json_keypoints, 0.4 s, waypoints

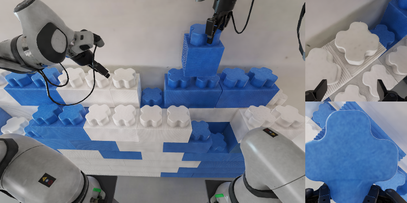R 523 -227 1311, 0 0 -100, 70 -71 1, 57. L 454 272 1176, 35 -26 -90, -60 -80 -1, 90. Camera -106 2 1603, 67 4 -74, 4 -100 -2
{"right": {"points": [522.3, -226.4, 1430.7, 496.0, -199.6, 1310.5, 549.7, -254.3, 1310.9]}, "left": {"points": [411.3, 303.7, 1283.8, 420.6, 228.7, 1175.6, 486.7, 316.1, 1176.2]}}

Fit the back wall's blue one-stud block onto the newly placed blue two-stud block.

{"right": {"points": [520.6, -287.9, 1426.5, 507.2, -275.2, 1306.5, 533.7, -299.8, 1306.4]}, "left": {"points": [447.8, 291.1, 1261.1, 445.4, 214.8, 1153.5, 522.9, 292.3, 1152.7]}}
